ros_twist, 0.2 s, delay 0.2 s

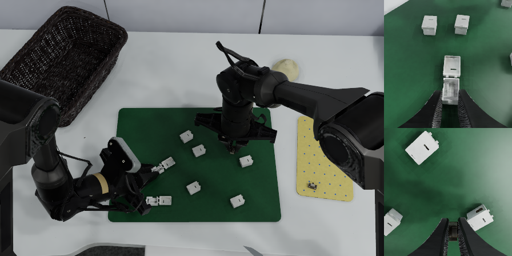R 312 -81 50, -4 -3 -100, -27 -96 4, 10. L 262 97 18, 49 -66 -57, -80 -60 -1, 15. Camera -120 -2 866, 50 1 -86, 1 -100 -1

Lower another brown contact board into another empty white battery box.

right_twist: {linear: {x: -0.026, y: 0.139, z: 0.007}, angular: {x: -0.02, y: -0.09, z: -0.70}}
right_gripper: {position: 0.005}
left_twist: {linear: {x: 0.002, y: -0.002, z: -0.002}, angular: {x: 0.00, y: 0.00, z: 0.00}}
left_gripper: {position: 0.012}
